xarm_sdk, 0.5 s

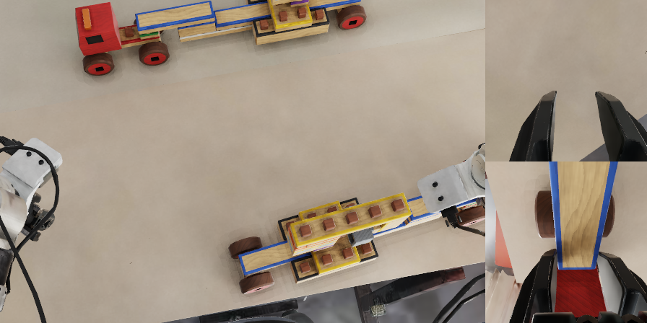R 270 -355 92, 4 -25 -97, 98 19 -1, 31. L 288 282 123, 13 -11 -99, -65 -76 0, 30. Camera 70 17 929, 31 -3 -95, -10 -100 0
right.set_servo_cartesian([269.7, -354.9, 92.2, -179.7, 14.7, 101.2])
right.set_gripper_position(326)
left.set_servo_cartesian([287.8, 281.6, 122.7, 180.0, -9.6, -40.2])
left.set_gripper_position(320)

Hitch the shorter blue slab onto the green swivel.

right.set_servo_cartesian([268.7, -354.7, 91.2, -179.7, 14.6, 101.2])
right.set_gripper_position(582)
left.set_servo_cartesian([287.9, 281.8, 122.6, 180.0, -9.6, -40.2])
left.set_gripper_position(309)
